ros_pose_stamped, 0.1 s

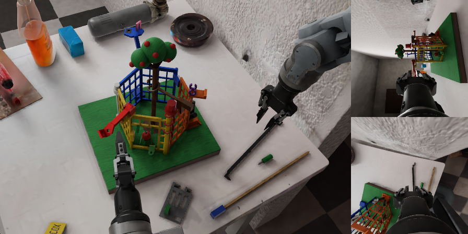R 444 -283 87, 6 9 -99, -93 -37 -9, 23. L 456 94 203, 98 -20 -2, -2 1 -100, 20. Camera 66 184 845, 51 -28 -81, -38 -92 8
right_pose: {position: {x: 0.4438, y: -0.2831, z: 0.0873}, orientation: {x: -0.827, y: 0.560, z: 0.001, w: 0.054}}
right_gripper: {position: 0.0233}
left_pose: {position: {x: 0.4560, y: 0.0939, z: 0.2031}, orientation: {x: -0.449, y: 0.557, z: -0.540, w: 0.444}}
left_gripper: {position: 0.0195}

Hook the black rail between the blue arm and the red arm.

right_pose: {position: {x: 0.4437, y: -0.2943, z: 0.0765}, orientation: {x: -0.832, y: 0.553, z: -0.003, w: 0.036}}
right_gripper: {position: 0.0241}
left_pose: {position: {x: 0.4561, y: 0.0939, z: 0.2030}, orientation: {x: -0.449, y: 0.557, z: -0.540, w: 0.444}}
left_gripper: {position: 0.0201}
